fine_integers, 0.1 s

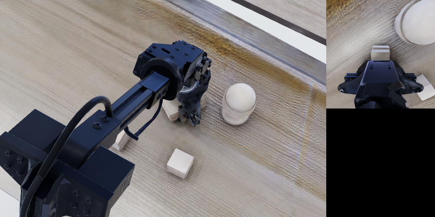R 359 13 16, 1 1 -100, -54 -84 -1, 30. Camera 82 -123 750, 33 20 -93, 52 -86 0
35861,1293,1647,-30037,8796,-150,3001

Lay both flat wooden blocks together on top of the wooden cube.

35686,1193,1783,-30069,8678,-155,1487
